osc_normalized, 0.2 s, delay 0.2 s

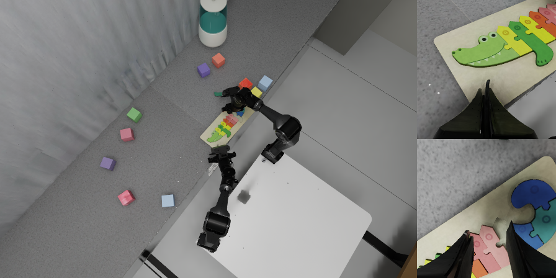R 308 -320 49, 22 -1 -98, -57 -82 -12, 34. L 237 -109 17, 63 -45 -63, -61 -79 -5, 0. Camera 80 183 1365, 17 -22 -96, -79 -61 0

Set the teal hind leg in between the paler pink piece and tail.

[0.069, -0.029, 0.014, 0.055, 0.005, -0.223, 0.15, 0.000, 0.000, 0.000, 0.000, 0.000, 0.000, 1.00]
